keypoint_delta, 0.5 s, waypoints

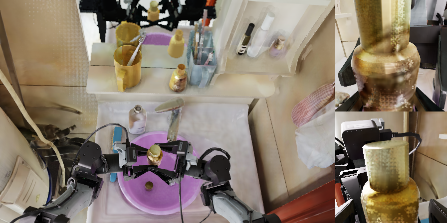R 35 821 320, -98 -7 20, 20 2 98, 74. L 26 841 322, 99 0 14, 14 5 -99, 44. Camera 1058, 7 86 50, 100 -9 0

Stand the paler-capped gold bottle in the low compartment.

R500501501501502504499495496 L500510499498500507503505486
